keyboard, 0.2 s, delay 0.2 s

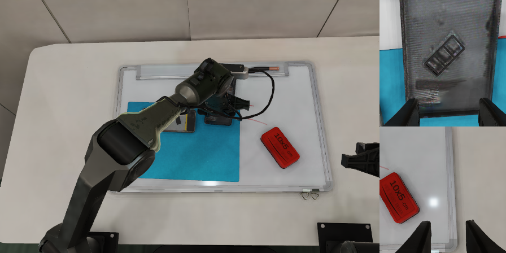R 318 621 192, -4 83 56, 100 5 -1, 25. L 36 820 365, 5 100 7, 99 -4 -12, 46. Camera 874, -5 93 37, 100 5 0

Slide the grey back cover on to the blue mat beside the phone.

L> w1
